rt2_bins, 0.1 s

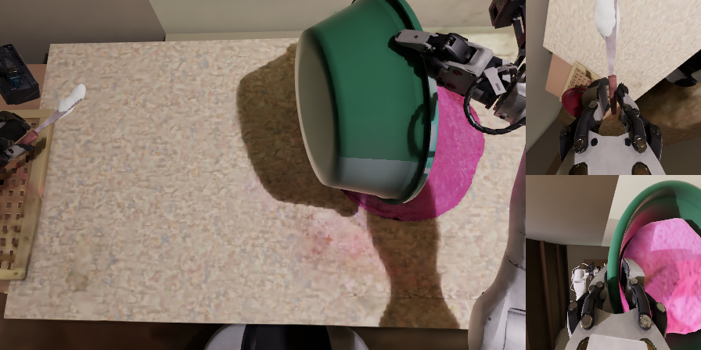R 618 -163 366, 58 80 -15, 4 -21 -98, 18. L 482 390 339, 21 -11 -97, -79 -60 -11, 13. Camera 298 -1 854, 25 6 -97, 1 -100 -6

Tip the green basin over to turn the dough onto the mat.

0 128 127 128 129 128 128 255 128 128 128 128 128 128 255
